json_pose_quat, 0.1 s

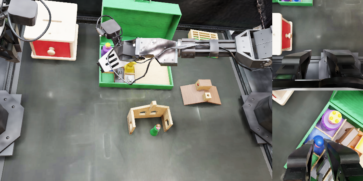R 211 112 38, 41 29 -86, 58 -81 0, 17. L 106 352 206, 1 -37 -93, -100 0 0, 25. Camera -260 191 700, 46 -21 -86, -10 -98 19
{"right": {"position": [0.211, 0.112, 0.038], "rotation": [0.079, -0.919, -0.295, -0.248], "gripper": 0.017}, "left": {"position": [0.106, 0.352, 0.206], "rotation": [0.132, 0.694, -0.694, 0.136], "gripper": 0.025}}

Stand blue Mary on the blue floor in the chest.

{"right": {"position": [0.211, 0.112, 0.037], "gripper": 0.005}, "left": {"gripper": 0.024}}
